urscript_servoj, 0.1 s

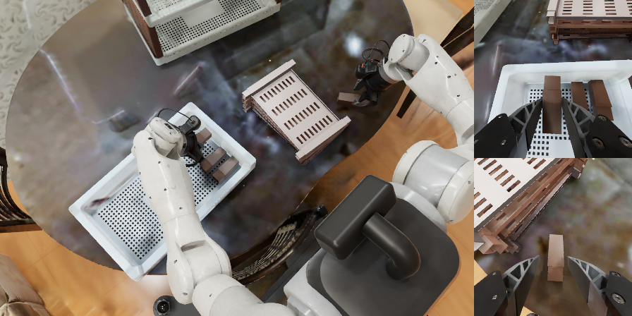R joints -115 -36 115 -82 -3 25 67, 292 -514 54, 27 21 -94, 59 -80 0, 48. L joints 46 -88 -57 -56 37 22 -75, 512 -44 86, 8 -49 -87, -100 -3 -7, 29. Camera 72 218 1209, 27 -26 -93, -70 -72 0
servoj([-1.9998, -0.6279, 2.0090, -1.4244, -0.0572, 0.4384, 1.1741]) # right
rq_move(102) # right
servoj([0.8116, -1.5330, -1.0010, -0.9777, 0.6436, 0.3895, -1.3039]) # left
rq_move(161) # left

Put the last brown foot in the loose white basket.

rq_move(101) # right
servoj([0.8163, -1.5693, -1.0611, -0.8919, 0.6845, 0.3588, -1.3346]) # left
rq_move(255) # left
